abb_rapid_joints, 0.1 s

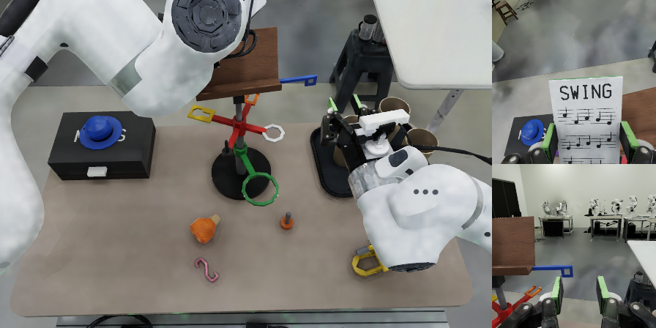R joints 21 -37 2 -144 -138 158 143, 502 -207 418, 99 15 0, 15 -99 -1, 45. L joints 1 -2 -43 -83 41 113 -43, 573 68 546, 77 12 -62, 1 -98 -17, 74. Camera -1 -8 982, 54 0 -84, -2 -100 -1
T_ROB_R: MoveAbsJ [20.9,-36.6,2.4,-143.9,-138.2,157.8,143.3], vmax, fine, tool0;
T_ROB_R: g_MoveTo 45.1;
T_ROB_L: MoveAbsJ [1.0,-1.8,-43.0,-82.8,40.7,113.2,-43.2], vmax, fine, tool0;
T_ROB_L: g_MoveTo 73.7;

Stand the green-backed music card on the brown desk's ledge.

T_ROB_R: MoveAbsJ [21.1,-36.6,2.3,-144.0,-137.9,157.7,143.0], vmax, fine, tool0;
T_ROB_R: g_MoveTo 45.0;
T_ROB_L: MoveAbsJ [0.4,-1.3,-43.9,-88.4,51.0,120.8,-58.1], vmax, fine, tool0;
T_ROB_L: g_MoveTo 33.6;
